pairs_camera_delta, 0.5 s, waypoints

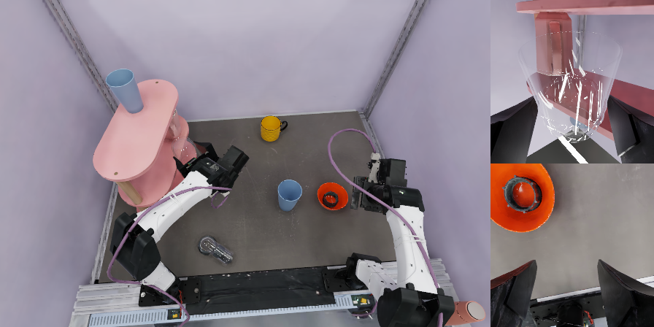R 393 136 876, 10 8 99, 99 13 -11, 67. L -184 -32 847, -61 -32 73, -72 61 -34, 75. Camera 972, -2 -54 -84

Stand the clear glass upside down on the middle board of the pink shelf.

R: position x=+0 y=+0 z=+0 grip=-1 | L: position x=-5 y=+6 z=+3 rotation rx=-1.7 ry=-2.4 rz=+1.0 grip=-41
